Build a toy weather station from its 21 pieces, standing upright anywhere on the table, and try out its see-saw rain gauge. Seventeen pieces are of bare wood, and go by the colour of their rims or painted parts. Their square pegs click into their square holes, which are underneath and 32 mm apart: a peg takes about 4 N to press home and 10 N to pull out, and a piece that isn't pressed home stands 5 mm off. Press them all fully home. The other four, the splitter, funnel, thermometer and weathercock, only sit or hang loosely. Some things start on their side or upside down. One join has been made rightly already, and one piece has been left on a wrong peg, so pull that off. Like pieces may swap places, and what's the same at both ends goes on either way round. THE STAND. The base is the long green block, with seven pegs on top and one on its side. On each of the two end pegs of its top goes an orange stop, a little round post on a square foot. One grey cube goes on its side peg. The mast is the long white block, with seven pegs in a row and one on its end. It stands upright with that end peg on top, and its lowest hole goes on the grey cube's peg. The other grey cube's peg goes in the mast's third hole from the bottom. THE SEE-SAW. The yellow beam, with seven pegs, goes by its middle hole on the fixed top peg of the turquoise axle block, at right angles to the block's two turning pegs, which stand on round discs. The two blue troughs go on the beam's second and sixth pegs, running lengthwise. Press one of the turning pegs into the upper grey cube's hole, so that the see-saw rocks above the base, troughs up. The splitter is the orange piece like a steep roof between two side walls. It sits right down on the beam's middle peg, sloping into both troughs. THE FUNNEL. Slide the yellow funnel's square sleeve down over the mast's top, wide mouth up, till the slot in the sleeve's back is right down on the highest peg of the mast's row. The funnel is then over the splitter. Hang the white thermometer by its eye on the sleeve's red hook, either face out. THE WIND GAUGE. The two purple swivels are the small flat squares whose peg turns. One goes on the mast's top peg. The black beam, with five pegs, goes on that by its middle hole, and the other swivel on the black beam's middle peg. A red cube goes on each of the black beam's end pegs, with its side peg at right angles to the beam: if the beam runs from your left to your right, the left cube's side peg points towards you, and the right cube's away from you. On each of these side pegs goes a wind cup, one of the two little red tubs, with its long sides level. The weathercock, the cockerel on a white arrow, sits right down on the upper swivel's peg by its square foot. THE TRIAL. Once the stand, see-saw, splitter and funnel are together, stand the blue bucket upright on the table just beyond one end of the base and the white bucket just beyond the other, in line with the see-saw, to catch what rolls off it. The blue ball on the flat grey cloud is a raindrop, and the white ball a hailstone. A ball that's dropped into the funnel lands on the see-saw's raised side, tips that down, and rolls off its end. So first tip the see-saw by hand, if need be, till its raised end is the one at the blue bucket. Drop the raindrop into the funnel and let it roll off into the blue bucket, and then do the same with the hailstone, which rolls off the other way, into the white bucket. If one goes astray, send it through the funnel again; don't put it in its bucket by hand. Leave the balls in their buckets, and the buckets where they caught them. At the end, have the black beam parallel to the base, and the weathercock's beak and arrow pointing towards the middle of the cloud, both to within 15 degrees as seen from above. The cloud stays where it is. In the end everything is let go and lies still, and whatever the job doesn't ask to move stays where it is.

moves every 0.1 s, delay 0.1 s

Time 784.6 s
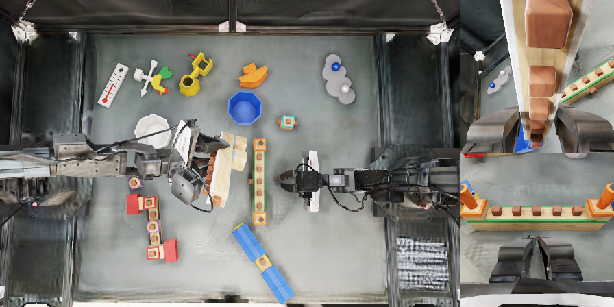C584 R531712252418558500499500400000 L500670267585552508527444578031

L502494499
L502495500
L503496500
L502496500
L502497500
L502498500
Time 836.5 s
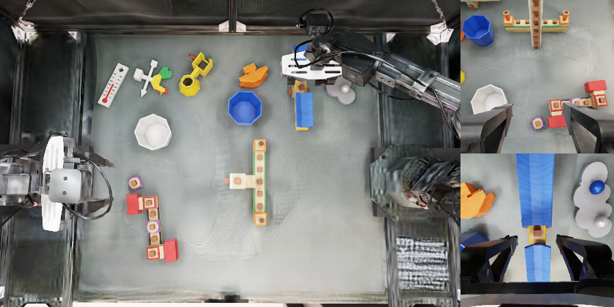C584 R550699315499600500400499502055 L446652252558581499502500600055

R500527501
R499522500
R499516499
R499508498500498500462
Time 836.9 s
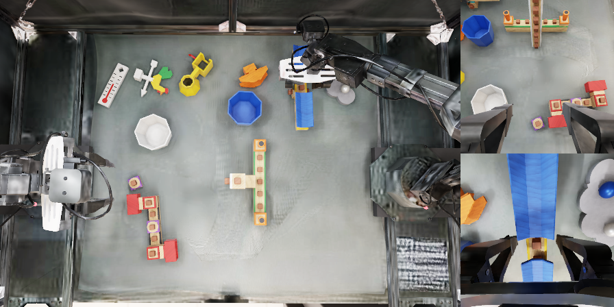C584 R550707316500600500400499502055 L446652252558581499502500600055

R499504499500498500462
R499501499499498500476
R499501499499498500487
R499501499500498500487
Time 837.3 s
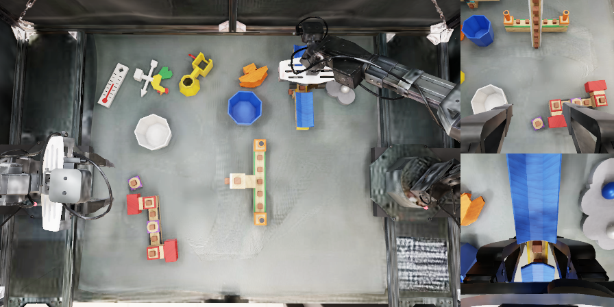C584 R550708316499600500400499501031 L446652252558581499502500600055

R499501499500498500487
R499501499
R499501498
hold
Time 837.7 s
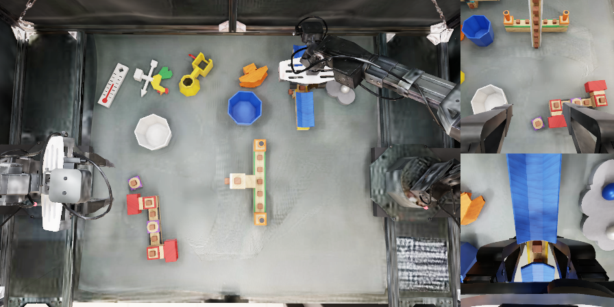C584 R550708316499600500400499500031 L446652252558581499502500600055

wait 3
R496490502501500502490
R493479505502500503490
R494470505502500503490
R495463506503500503490
R499478503502500502490
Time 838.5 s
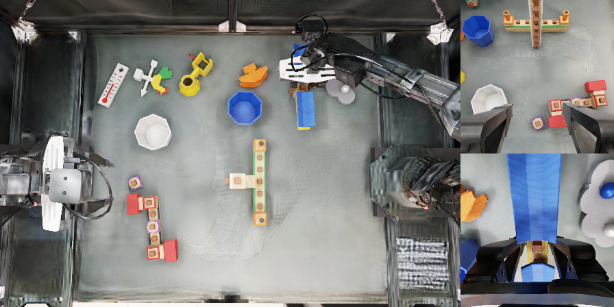C584 R550705315499600499400499500031 L446652252558581499502500600055

R502494501501500500490
R502503501
R502507501
R500505502
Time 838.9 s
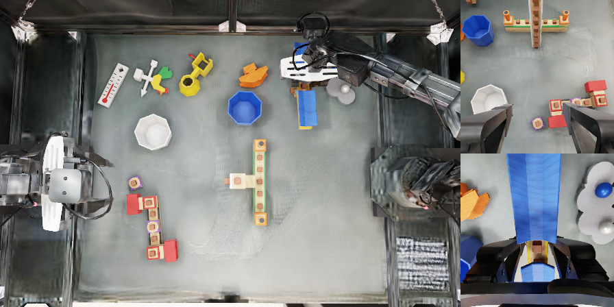C584 R550704315500600499400500499031 L446652252558581499502500600055

hold
R501498502
R501497501
R501496501
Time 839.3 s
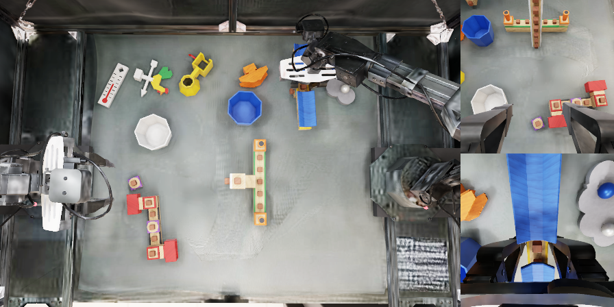C584 R550705315500600499400500499031 L446652252558581499502500600055

R500496502
R500496501
R500496501
R499497501
R499498501
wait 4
R500503500500502500490
R499506501501502500490
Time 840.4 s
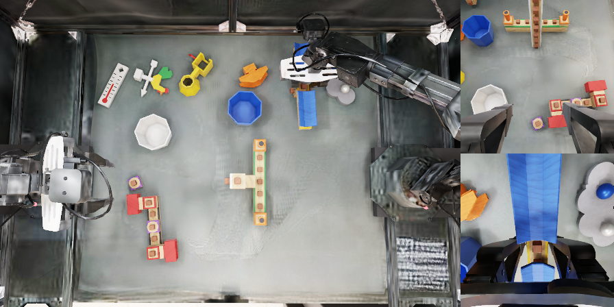C584 R550705315499600500400499499031 L446652252558581499502500600055

R499508501502502500490
R500511500501502500490
R501512499
R501512498
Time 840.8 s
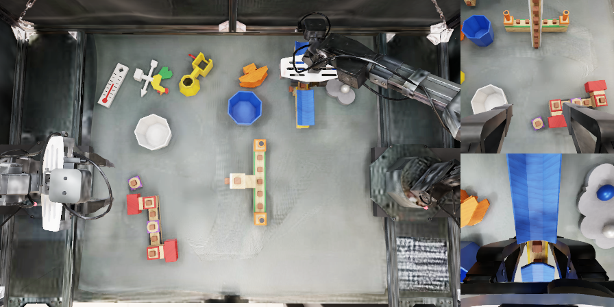C584 R550706316498600503400498502031 L446652252558581499502500600055

R501511497
R502509497
R502507497
R501507497
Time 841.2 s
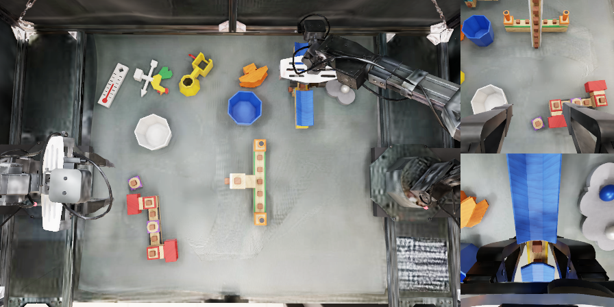C584 R550707317498600503400498502031 L446652252558581499502500600055

R501506497
R501506497
R501505498
R500503499
hold
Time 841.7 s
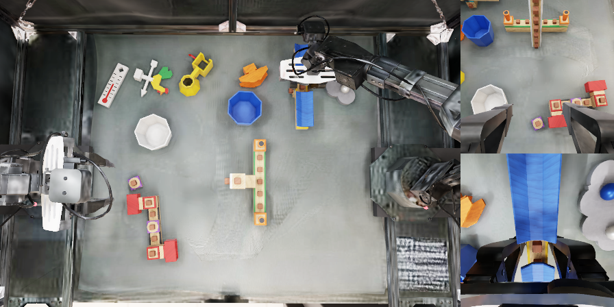C584 R550708316499600502400499502031 L446652252558581499502500600055

hold
hold
R500501499500500499525
R500501499500500499525
R500500500500500500518
